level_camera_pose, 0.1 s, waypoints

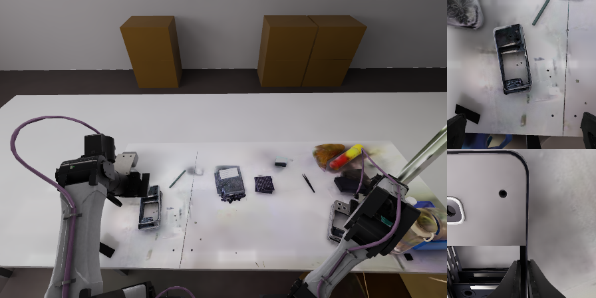R 518 792 358, 0 100 -3, 89 -1 -45, 5. L -282 549 357, -1 90 44, 100 0 3, 90. Camera 843, 0 72 69, 100 0 0
R629698339500600497589499455005 L430637339499590544600500503090

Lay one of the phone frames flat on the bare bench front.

R630697340500600498590499455000
